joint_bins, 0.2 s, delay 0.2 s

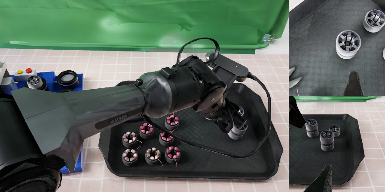R joints 0 -3 2 4 22 -3, 174 -293 138, 95 2 -31, 3 -100 0, 100. L joints -53 125 -103 11 36 -16, 368 -143 102, 44 -40 -80, -68 -73 -1, 46. Camera 17 28 521, 68 -2 -73, 0 -100 2

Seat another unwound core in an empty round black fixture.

128 128 128 128 128 128 255 128 141 113 121 130 138 120
